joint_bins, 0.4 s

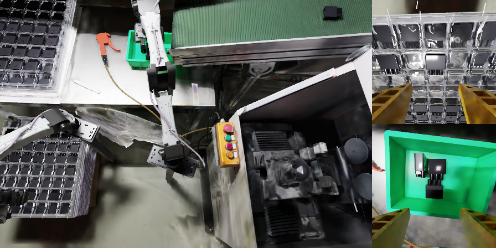R joints 32 148 163 -93 2 7, 440 41 149, 21 10 -97, 42 -91 -1, 66. L joints 154 158 93 -27 1 -43, -370 412 -219, 4 -1 -100, -29 96 -2, 62. Camera -161 -247 956, 34 2 -94, 32 -94 10

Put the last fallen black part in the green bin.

128 127 127 128 128 128 179 128 128 128 128 128 128 171
